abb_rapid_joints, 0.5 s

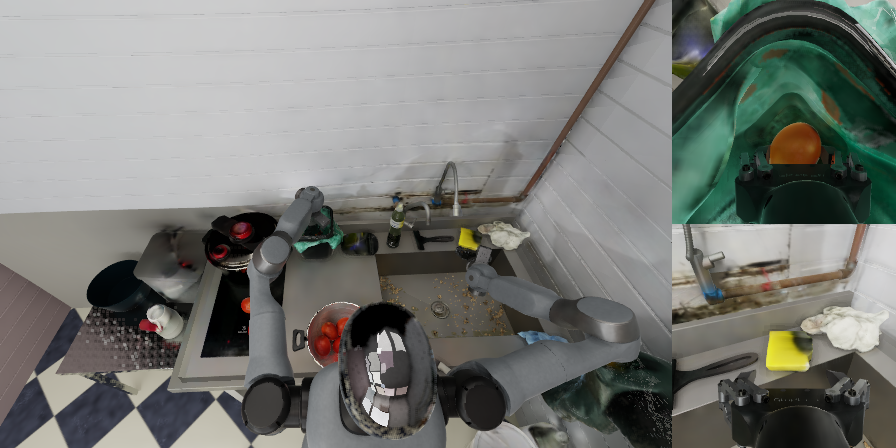R joints -128 -21 60 101 117 10 39, 598 -526 84, 77 -34 -53, -41 -91 0, 93. L joints 152 80 -85 -32 -22 -24 72, 702 156 49, 8 1 -100, -70 71 -5, 64. Camera -121 61 1114, 66 0 -75, -4 -100 -3
T_ROB_R: MoveAbsJ [-128.0,-20.5,59.8,101.2,117.0,9.6,38.5], vmax, fine, tool0;
T_ROB_R: g_MoveTo 92.7;
T_ROB_L: MoveAbsJ [152.2,79.5,-85.3,-32.2,-21.5,-24.3,72.4], vmax, fine, tool0;
T_ROB_L: g_MoveTo 63.7;

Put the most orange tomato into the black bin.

T_ROB_R: g_MoveTo 93.5;
T_ROB_L: MoveAbsJ [152.8,79.8,-86.0,-31.0,-21.0,-24.6,72.3], vmax, fine, tool0;
T_ROB_L: g_MoveTo 62.3;
